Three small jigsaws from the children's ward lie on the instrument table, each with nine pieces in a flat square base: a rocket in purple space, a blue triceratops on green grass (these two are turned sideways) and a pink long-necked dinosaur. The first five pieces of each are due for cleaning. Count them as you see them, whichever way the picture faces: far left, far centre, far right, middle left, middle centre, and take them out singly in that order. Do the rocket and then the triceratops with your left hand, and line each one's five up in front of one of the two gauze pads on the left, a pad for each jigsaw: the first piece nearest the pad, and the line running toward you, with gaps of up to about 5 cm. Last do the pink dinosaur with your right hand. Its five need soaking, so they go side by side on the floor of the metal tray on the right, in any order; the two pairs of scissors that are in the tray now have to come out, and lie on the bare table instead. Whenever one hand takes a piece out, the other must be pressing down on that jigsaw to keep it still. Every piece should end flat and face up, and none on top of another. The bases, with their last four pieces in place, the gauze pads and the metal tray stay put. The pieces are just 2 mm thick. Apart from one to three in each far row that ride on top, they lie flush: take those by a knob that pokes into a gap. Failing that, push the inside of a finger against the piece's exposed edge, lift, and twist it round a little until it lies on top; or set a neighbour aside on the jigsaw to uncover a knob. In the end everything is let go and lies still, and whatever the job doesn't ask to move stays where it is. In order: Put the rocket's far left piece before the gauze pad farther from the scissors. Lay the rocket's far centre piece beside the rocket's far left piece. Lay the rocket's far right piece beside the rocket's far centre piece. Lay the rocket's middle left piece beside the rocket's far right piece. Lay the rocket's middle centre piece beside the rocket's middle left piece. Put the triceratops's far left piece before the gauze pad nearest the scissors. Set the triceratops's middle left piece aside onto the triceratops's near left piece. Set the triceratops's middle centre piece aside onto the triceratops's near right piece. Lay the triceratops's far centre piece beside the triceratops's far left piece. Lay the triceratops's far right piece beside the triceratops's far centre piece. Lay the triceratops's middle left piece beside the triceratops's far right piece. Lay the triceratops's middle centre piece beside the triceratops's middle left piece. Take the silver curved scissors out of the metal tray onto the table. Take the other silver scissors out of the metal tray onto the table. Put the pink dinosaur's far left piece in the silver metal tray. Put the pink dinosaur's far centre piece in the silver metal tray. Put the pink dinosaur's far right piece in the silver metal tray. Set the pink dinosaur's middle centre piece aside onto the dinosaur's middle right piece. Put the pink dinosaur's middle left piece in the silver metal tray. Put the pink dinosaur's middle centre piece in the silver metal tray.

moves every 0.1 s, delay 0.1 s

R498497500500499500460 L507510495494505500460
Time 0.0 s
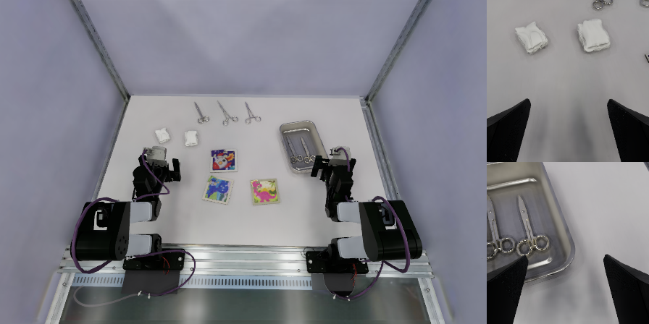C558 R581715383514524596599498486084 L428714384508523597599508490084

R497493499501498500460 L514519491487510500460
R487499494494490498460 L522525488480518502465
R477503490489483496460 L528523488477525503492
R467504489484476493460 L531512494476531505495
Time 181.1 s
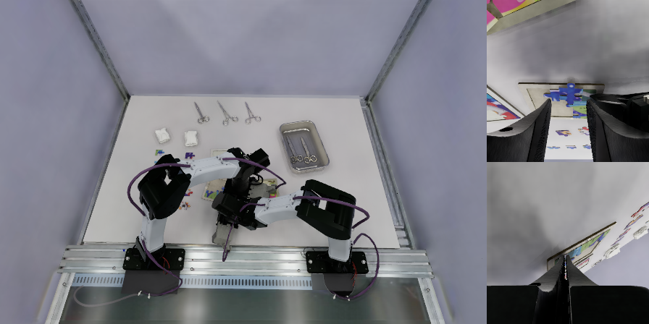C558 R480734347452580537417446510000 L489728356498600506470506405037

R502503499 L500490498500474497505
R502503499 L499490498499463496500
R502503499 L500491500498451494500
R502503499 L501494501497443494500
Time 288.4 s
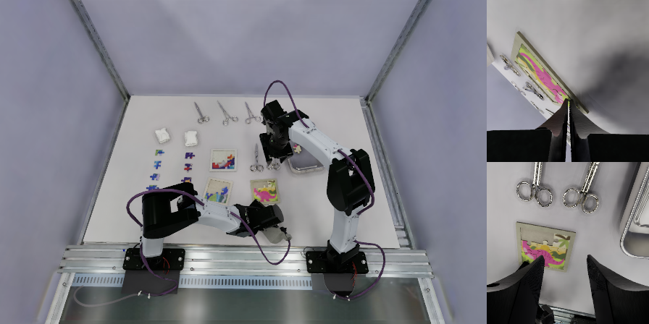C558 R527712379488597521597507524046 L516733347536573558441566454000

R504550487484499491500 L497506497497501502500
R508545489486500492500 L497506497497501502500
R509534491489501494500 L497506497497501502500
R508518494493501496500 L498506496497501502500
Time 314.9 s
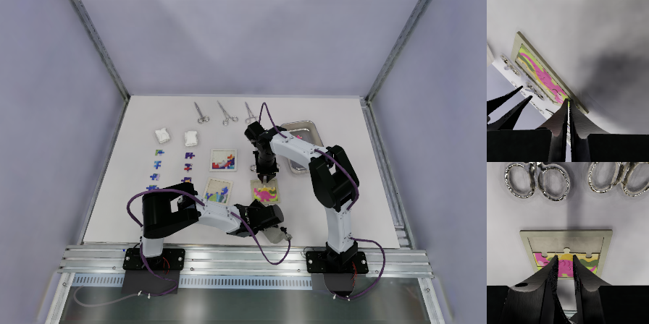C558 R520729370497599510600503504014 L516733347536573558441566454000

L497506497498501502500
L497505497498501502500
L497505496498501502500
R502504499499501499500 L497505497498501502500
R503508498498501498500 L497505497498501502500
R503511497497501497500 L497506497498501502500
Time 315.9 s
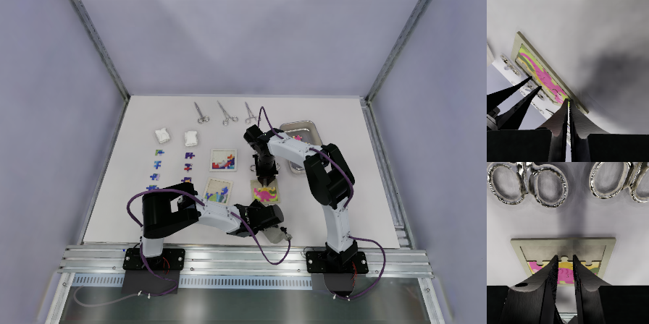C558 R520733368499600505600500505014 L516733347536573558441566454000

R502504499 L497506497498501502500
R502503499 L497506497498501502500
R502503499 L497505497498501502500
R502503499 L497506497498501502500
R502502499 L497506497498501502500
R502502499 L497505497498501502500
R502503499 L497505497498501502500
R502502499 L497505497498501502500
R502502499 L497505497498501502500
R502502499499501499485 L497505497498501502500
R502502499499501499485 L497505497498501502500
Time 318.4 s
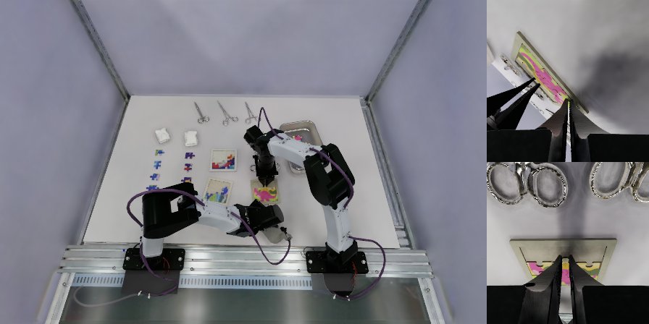C558 R520734368499600506600501505006 L516733347536573558441566454000

R498480505505500503495 L497505497498501502500
R498485504504500502495 L497506497498501502500
R500492502 L497506497498501502500
L497506497498501502500
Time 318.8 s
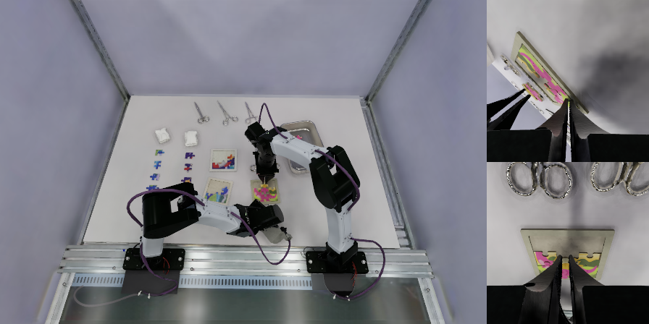C558 R519728369495599511600504505006 L516733347536573558441566454000

R501502500 L497505497498501502500
R500502501 L497506497497501502500
R500502501 L497505497498501502500
R499502501 L497506497498501502500
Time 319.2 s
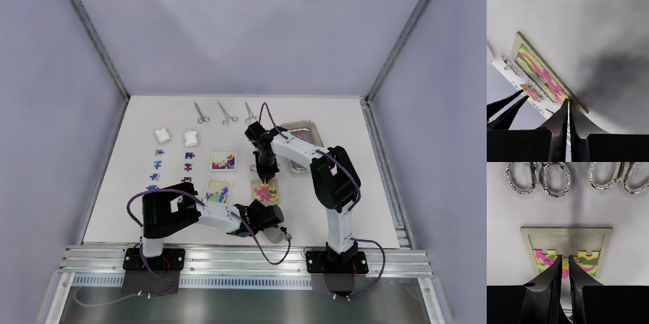C558 R520728369496599511600503505006 L516733347536573558441566454000

R499502501 L497506496498501502500
R499502501 L497505497498501502500
R499502500 L497505497498501502500
R500503500 L497506497498501502500
R500503499 L497505497498501502500
R500503499 L497505497498501502500
R500503499 L497505497498501502500
R500503499 L497506497498501502500
R500503500 L497506497498501502500
L497505497498501502500
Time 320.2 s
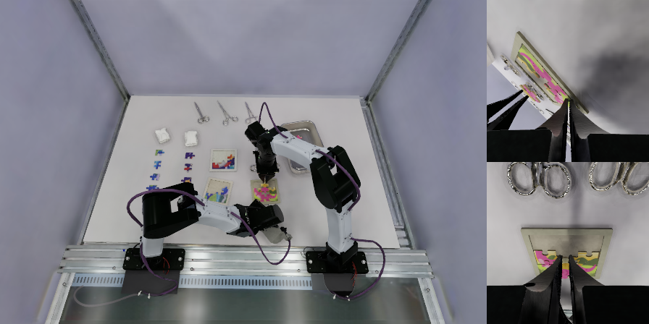C558 R519728369496599511600503505006 L516733347536573558441566454000

L497505497497501502500
L497505497498501502500
L497505497498501502500
R505499499500499501495 L497505496498501502500
R510498498501498501495 L497506497498501502500
R518498495 L497505497498501502500
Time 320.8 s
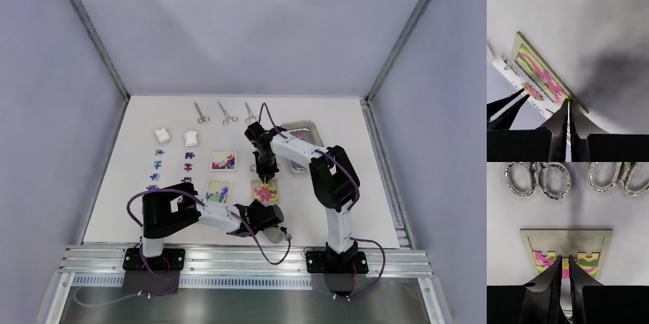C558 R520729369496599510600503505006 L516733347536573558441566454000

R525498492500498500495 L497505497498501502500
R523498493499500500495 L497505497498501502500
R519499498500501500495 L497505497498501502500
R513502499499501500495 L497505497498501502500
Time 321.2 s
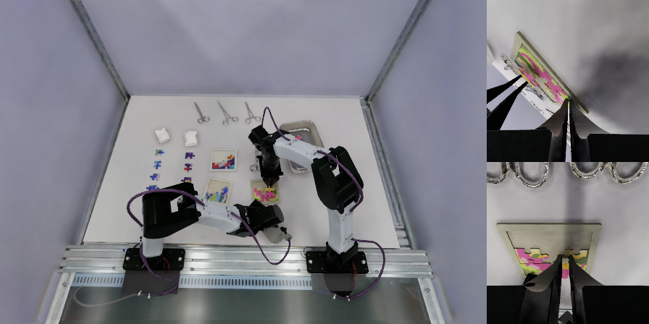C558 R525731366499600507600501506006 L516733347536573558441566454000

R510506496498501499495 L497506497498501502500
R508506497 L497506497498501502500
R508507497498501499495 L497505497498501502500
R508507497 L497505497498501502500
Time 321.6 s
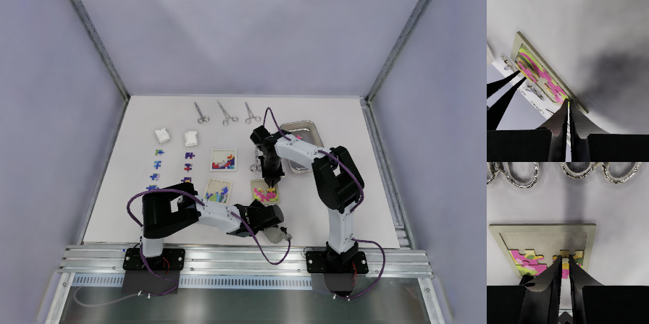C558 R525731366499600506600500506006 L516733347536573558441566454000

R507506498 L497506497498501502500
R508506498 L497505497498501502500
R507506498 L497505497498501502500
R507505498 L497505497498501502500
R507505498 L497506497498501502500
R507505498 L497506497498501502500
R505504499 L497506497498501502500
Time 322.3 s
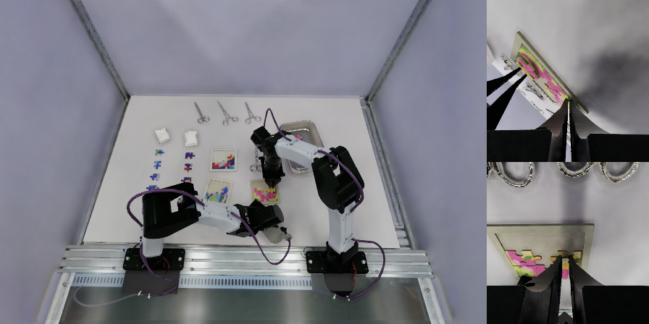C558 R526732365500600506600500505006 L516733347536573558441566454000

R503502500 L497506497497501502500
L497505497498501502500
L497505497498501502500
L497505496498501502500
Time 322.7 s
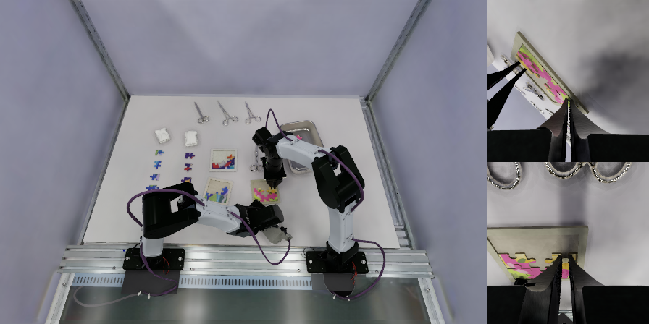C558 R527733365500600505600499505006 L516733347536573558441566454000

L497505497498501502500
L497505497498501502500
R500499500500500500514 L497506497498501502500
R500498501501501500509 L497506497498501502500
R499492502502500501507 L497505497498501502500
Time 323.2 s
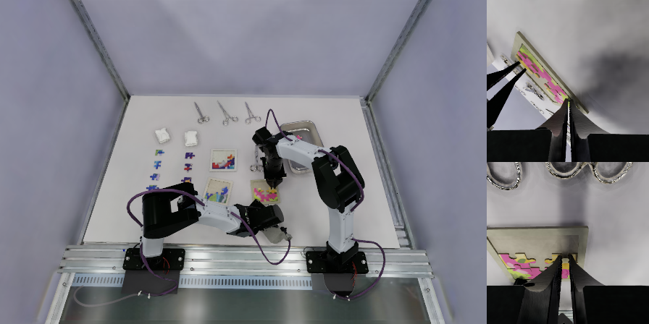C558 R527733365500600505600499505011 L516733347536573558441566454000

R498486504504500503500 L497505497498501502500
R497480505506500504500 L497505497498501502500
R496474506508500505500 L497505497498501502500
R496468507509501506500 L497506497498501502500
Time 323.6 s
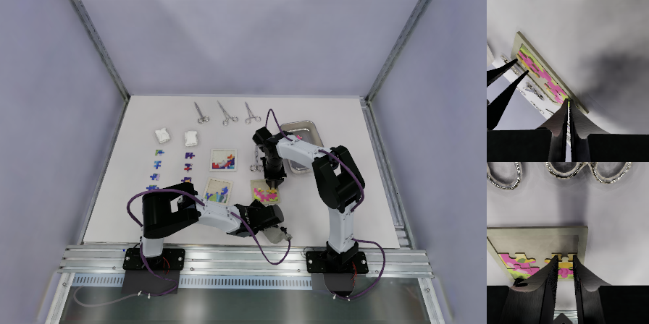C558 R528732365500600506600500505014 L516733347536573558441566454000

R495466508510501506500 L497505497498501502500
R493471511513488505500 L497505497498501502500
R491476514516477503500 L497505497498501502500
R486480515519463502500 L497506497498501502500
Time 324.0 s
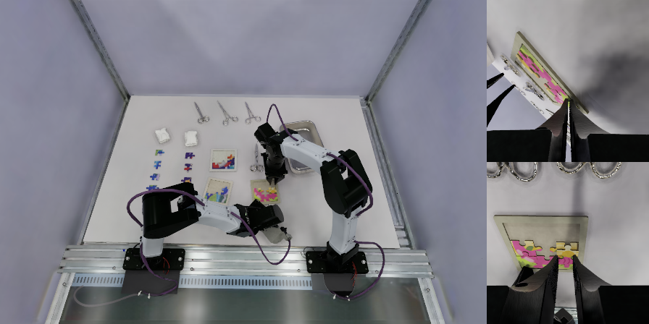C558 R527726367495599513600504509014 L516733347536573558441566454000

R481481514522455502500 L497505497498501502500
R473481509524445503500 L497505497498501502500
R466479505526438505500 L497505497498501502500
R463479500525433509500 L497506497498501502500
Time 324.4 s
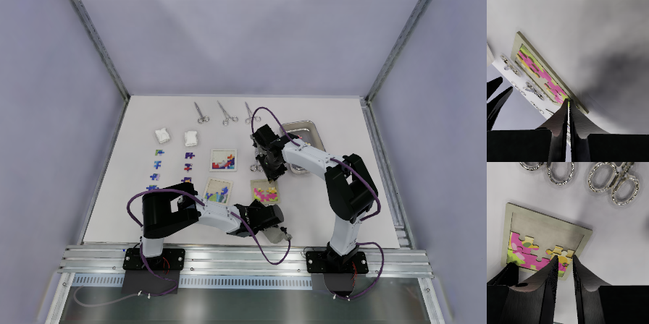C558 R524725368486596524585499553014 L516733347536573558441566454000

R461479496524430512500 L497505497498501502500
R465482490520431514500 L497505497498501502500
R467484485517432516500 L497505497498501502500
R471487484512440516500 L497506497498501502500
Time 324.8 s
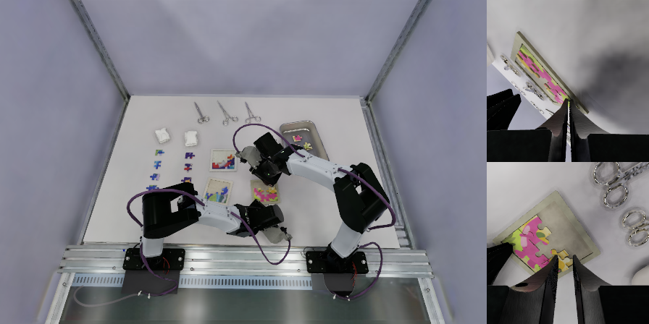C558 R519724364467592523546495589014 L516733347536573558441566454000

R476489485508447516500 L497505497498501502500
R483494489503460513500 L497505497498501502500
R491498493500471510500 L497506497498501502500
R496506494496485505500 L497506497498501502500
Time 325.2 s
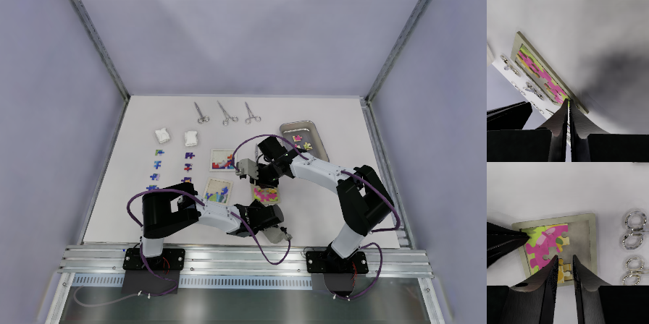C558 R515724360449586507499492600014 L516733347536573558441566454000

R499513495493495500500 L497505497498501502500
R497509496494499500500 L497505497498501502500
R496502498496500501500 L497505497498501502500
R494494500498500503500 L497506497498501502500
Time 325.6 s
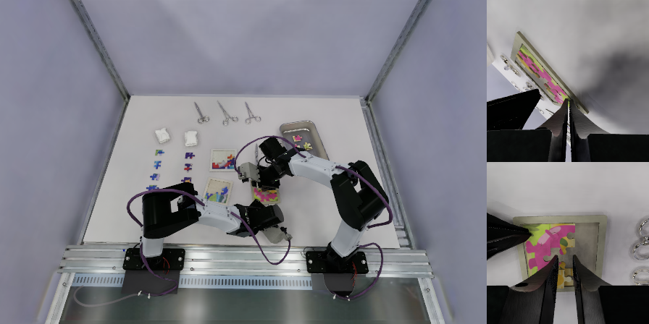C558 R517729359451587500494496600014 L516733347536573558441566454000

R494492500499500503500 L497506497498501502500
R494492500499500503500 L497505497498501502500
R494492500499500503500 L497505497498501502500
R494492501499500503500 L497506497498501502500
R494493501499500503500 L497506497498501502500
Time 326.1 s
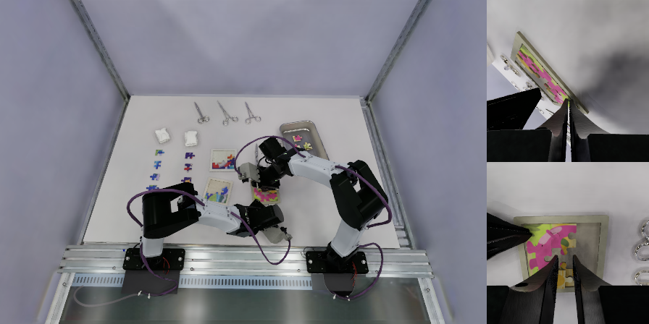C558 R516729359451587499494497600014 L516733347536573558441566454000

R495495501 L497506497498501502500
R498498499 L497505497498501502500
L497506497498501502500
L497505497498501502500
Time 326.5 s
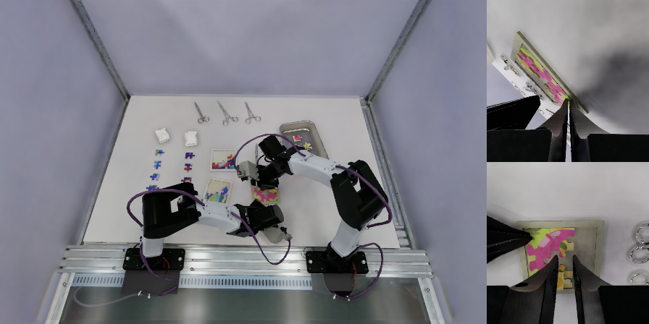C558 R515727359449586499494498600014 L516733347536573558441566454000

L497505497498501502500
L497506497497501502500
R501500501 L497506497498501502500
R501500502 L497505497498501502500
R501503502499501499500 L497506496498501502500
R501506502 L497505497498501502500
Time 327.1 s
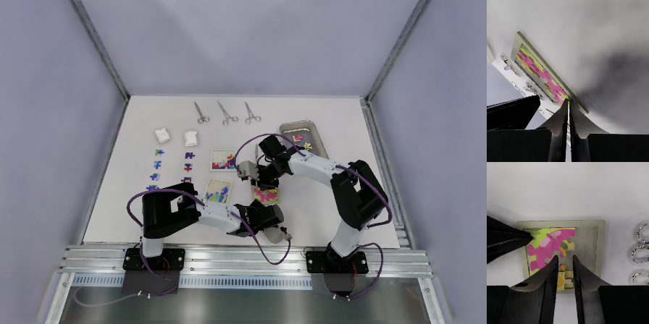C558 R515727359449586499494498600014 L516733347536573558441566454000

R501510501498500498500 L497505497498501502500
R501513500497500498500 L497505497498501502500
R502515500496500497500 L497506497498501502500
R501514500497500497500 L497505497498501502500
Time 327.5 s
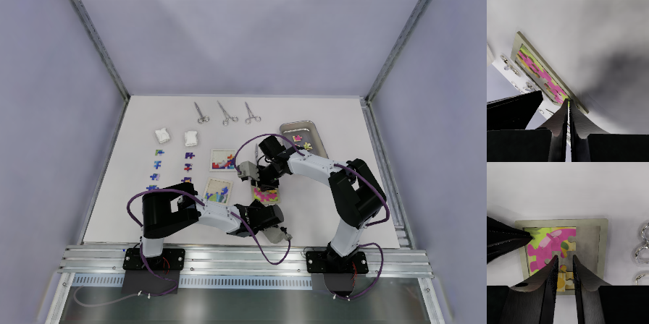C558 R516729359450586497495500600014 L516733347536573558441566454000

R501511500498500498500 L497505497498501502500
R500509499 L497506497498501502500
R500506500 L497506497498501502500
R500505500 L497505497498501502500
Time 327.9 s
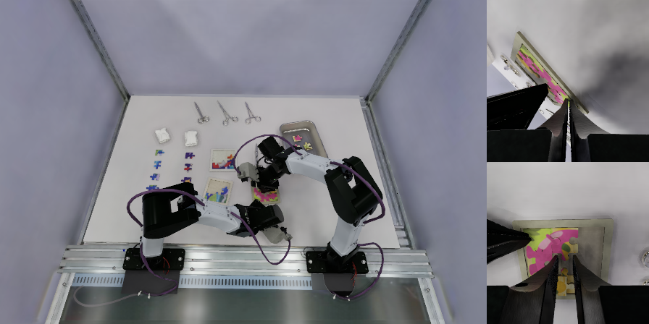C558 R516732359451587495495503600014 L516733347536573558441566454000

R500505500 L497506497498501502500
R500505500 L497505497498501502500
R500505500 L497505497498501502500
R500505500 L497505497498501502500
R500504500 L497506497498501502500
R500503501 L497506497498501502500
R500503500 L497505497498501502500
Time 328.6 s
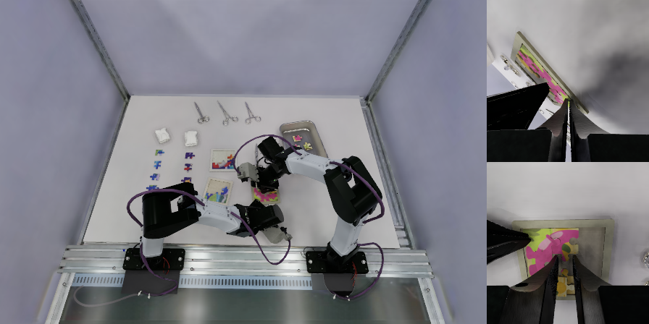C558 R516732359451587495495503600014 L516733347536573558441566454000

R500503500 L497505497498501502500
R500503500 L497505497498501502500
R501503499 L497506497498501502500
R501503499 L497505497498501502500
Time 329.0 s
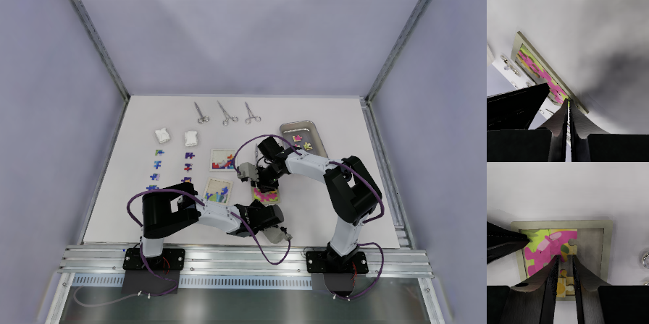C558 R516732359451587496495502600014 L516733347536573558441566454000

R501503499 L497506497498501502500
R501503499 L497506497498501502500
R501503499499499499486 L497506497498501502500
R501503499499500499486 L497505497497501502500
R502503497498500499492 L497505497498501502500
R503503496498499498495 L497505497498501502500
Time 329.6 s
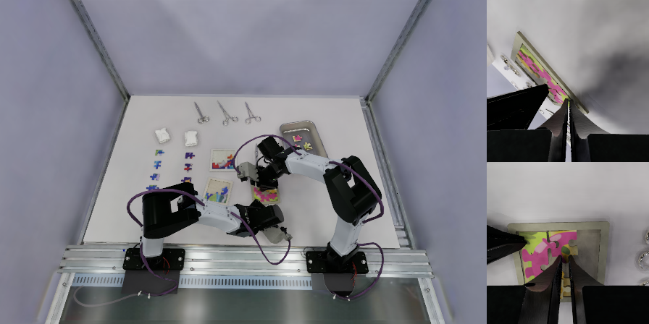C558 R515732360450587496495501600006 L516733347536573558441566454000

R503503496498499498494 L497506496498501502500
R503503496498500498494 L497505497498501502500
R501494499501500500494 L497506497498501502500
R500485501503500502494 L497506497498501502500
R499477502505500504494 L497505497498501502500
R498470504507500505494 L497505497498501502500
R498471504507500505494 L497505497498501502500
R498474503506500504494 L497505497498501502500
R499480501504500503494 L497506497497501502500
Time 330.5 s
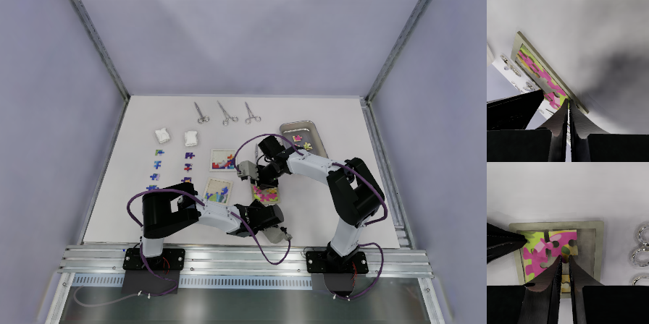C558 R515729360449586499495499600006 L516733347536573558441566454000

R500483501504500502494 L497506497497501502500
R500484501504500502494 L497506497497501502500
R500484501504500502494 L497506496497501502500
R500485501503500502494 L497506496497501502500
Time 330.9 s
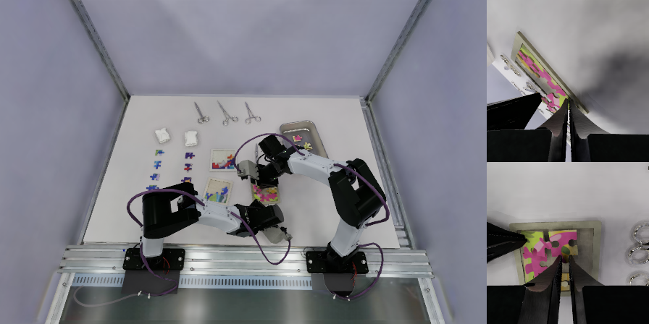C558 R515727361448585501495496600006 L516733347536573558441566454000

R501492499 L497506496497501502500
R502499498 L497506496498501502500
R502503497 L497506496498501502500
R502503498 L497506496497501502500
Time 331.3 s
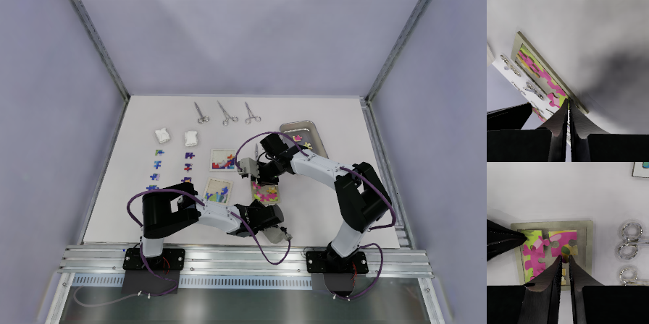C558 R514724361446584503496494600006 L516733347536573558441566454000

R502503498 L497506497497501502500
R501503499 L497505497498501502500
R501502500 L497505496497501502500
L497506496497501502500
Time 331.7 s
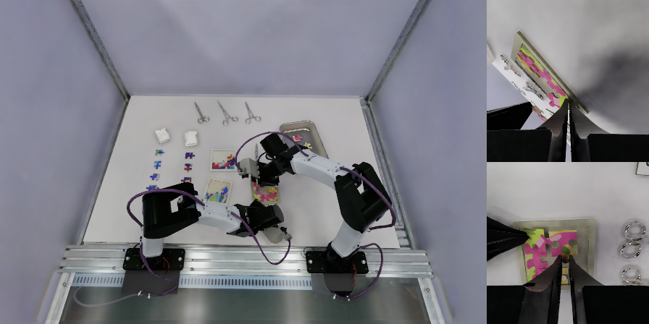C558 R515724361447585502495495600006 L516733347536573558441566454000

R500502500 L497506497497501502500
L497505496498501502500
L497506496498501502500
L497506496497501502500
L497506497497501502500
L497506497497501502500
L497506496497501502500
L497506496498501502500
L498505496498501502500
L497506496497501502500
L497506496497501502500
L497505497498501502500
R499492503502501502494 L497506496498501502500
R499484505504502503494 L497506496497501502500
R501471511508508506494 L497506497497501502500
R503457518511515509494 L497506497498501502500
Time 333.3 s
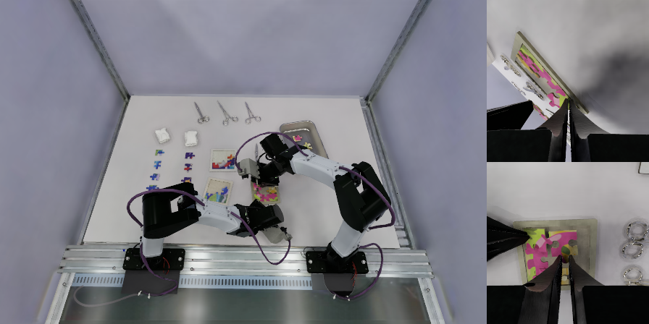C558 R515725361447585502496495600006 L516733347536573558441566454000

R513446527514526512494 L497505496498501502500
R522443534514535513494 L497506496497501502500
R534453539510543513494 L497506497497501502500
R542463541507549513494 L497506497497501502500
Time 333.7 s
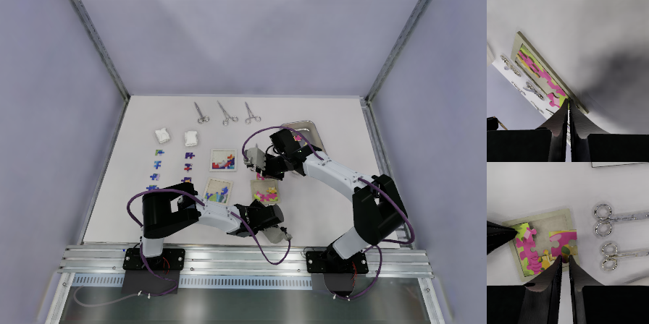C558 R519712366443579522518485597006 L516733347536573558441566454000

R548475541503551513494 L497505496498501502500
R550482540501552513494 L498505496498501502500
R551485540500551513494 L497506496497501502500
R551487540500551513494 L497506497497501502500
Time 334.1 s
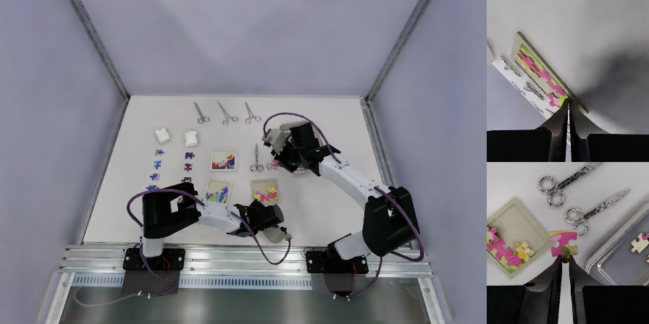C558 R535707378456575550566489575006 L516733347536573558441566454000

R551491539500550512494 L497506497497501502500
R551495539500550512494 L497506496498501502500
R548504539498546510494 L497505496498501502500
R546511540497542508494 L497505496497501502500
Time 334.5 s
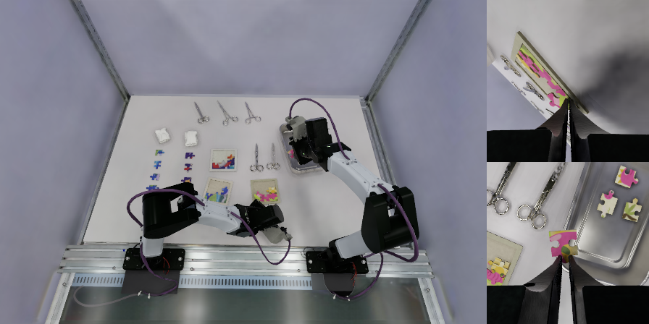C558 R551710386476576561593499538006 L516733347536573558441566454000

R531522532495527503494 L497506497497501502500
R517531524493513499494 L497506497498501502500
R506532514493504498494 L497505496498501502500
R501529510494501498494 L497506496497501502500
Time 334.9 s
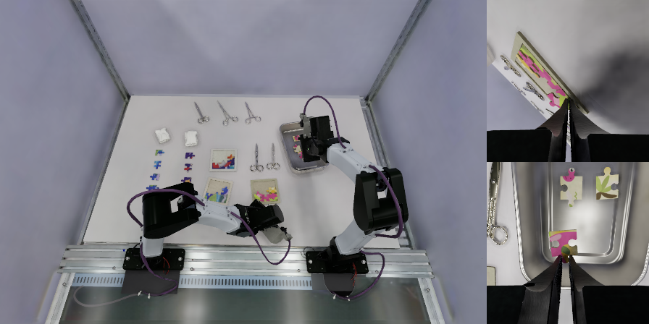C558 R559721391488583554598503519006 L516733347536573558441566454000

R501518510498501499494 L497506497497501502500
R501510511500501499494 L497506497497501502500
R501504512502501499494 L497506496498501502500
R501502513503501499494 L497506495498501502500
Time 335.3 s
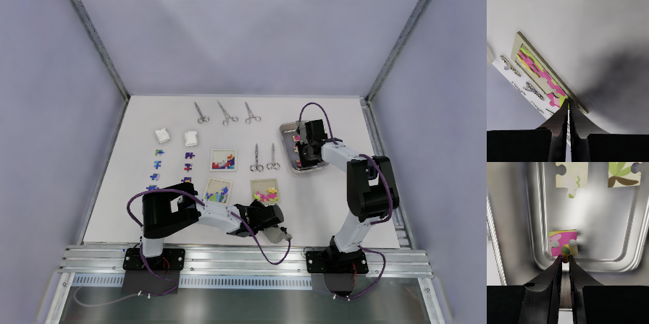C558 R559731389489589545598503518006 L516733347536573558441566454000

R501499513503501500494 L497506496497501502500
R501500512 L497506497497501502500
R501500510 L497506497498501502500
R502500509 L497506496498501502500
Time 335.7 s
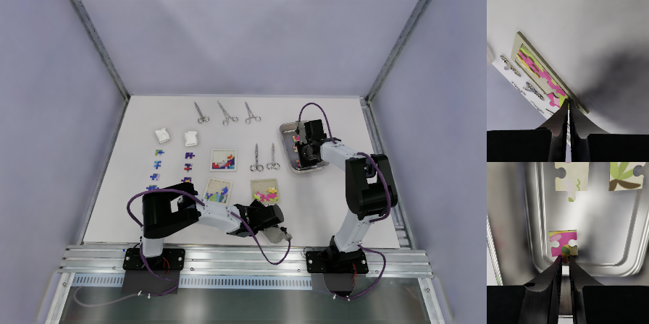C558 R559732390489589545598503518006 L516733347536573558441566454000

R502500509 L497505496497501502500
R502500509 L497505497497501502500
R502500509 L497505497498501502500
R502500509 L497505496498501502500
R502500508 L497505496498501502500
R502500506 L497506497497501502500
R502500505 L497506497497501502500
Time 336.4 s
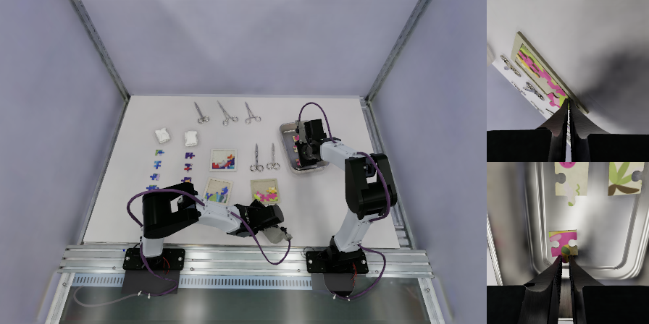C558 R559732391489588546598503518006 L516733347536573558441566454000

R502500503 L497506497498501502500
R502500501 L497506496498501502500
L497505496497501502500
L497505497497501502500
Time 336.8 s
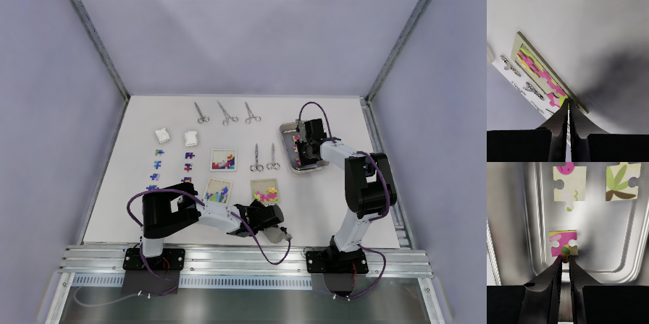C558 R559732392489588547598503518006 L516733347536573558441566454000

L497506497498501502500
R500499500500500500514 L498505496498501502500
R500498501501500501509 L498505496498501502500
R500492502502500501507 L497506497497501502500
R500486502504500501500 L497506497497501502500
R499481503505500501500 L497505497498501502500
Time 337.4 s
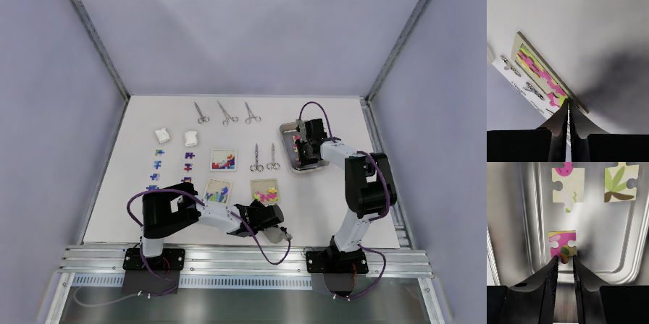C558 R559732392489587547598503517014 L516733347536573558441566454000

R497475504507499501500 L497505496498501502500
R497469505509499501500 L497505496498501502500
R497463506511499502500 L497506497497501502500
R497455507513499502500 L497506497497501502500
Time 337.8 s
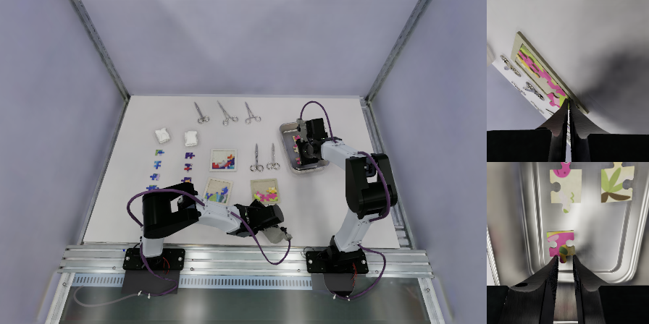C558 R560729393489586550598503517014 L516733347536573558441566454000

R496452506514499502500 L497506497498501502500
R496444505516500503500 L497505496498501502500
R497437503517500503500 L497506496498501502500
R489444476505507504522 L497506497497501502500
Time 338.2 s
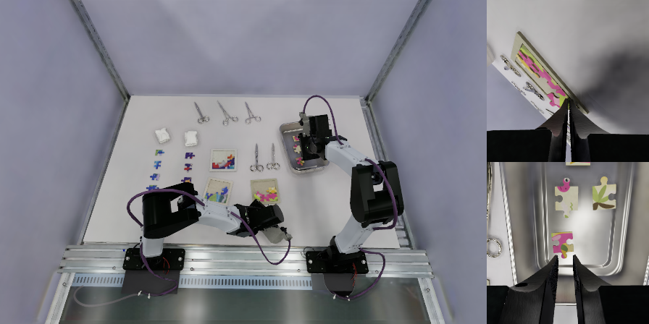C558 R559720395488581558598502518014 L516733347536573558441566454000

R481455448491514506522 L497506497497501502500
R464468430479515507517 L497506497497501502500
R448475424474512508500 L497505496498501502500
R441482427472509508500 L497505496498501502500
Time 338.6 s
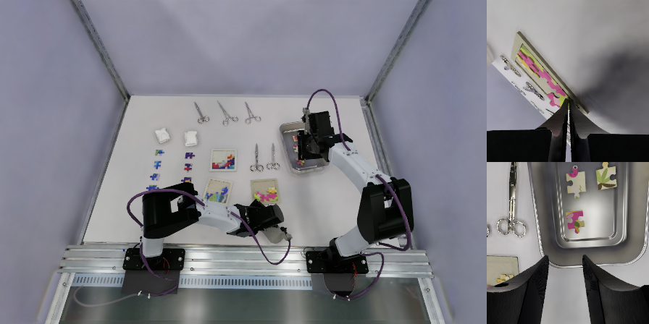C558 R554708385489583555599507508036 L516733347536573558441566454000

R442487429471508508500 L497506496497501502500
R445499442471505505500 L497506497497501502500
R445511452471501502500 L497505497498501502500
R460532471475498497500 L497505496498501502500
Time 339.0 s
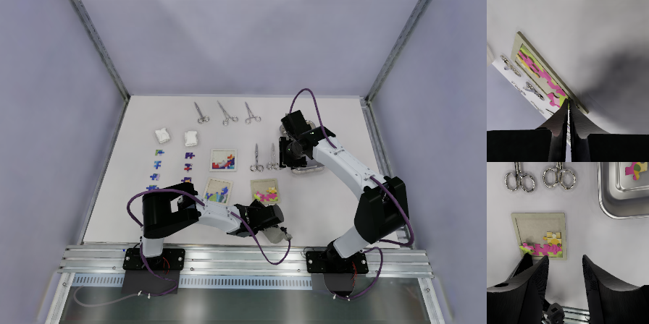C558 R535705370486593535599514502036 L516733347536573558441566454000

R475545484480495494500 L497506496497501502500
R491546489484497493500 L497506497497501502500
R498541490486497493500 L497506497498501502500
R498527491490498495500 L497505496498501502500
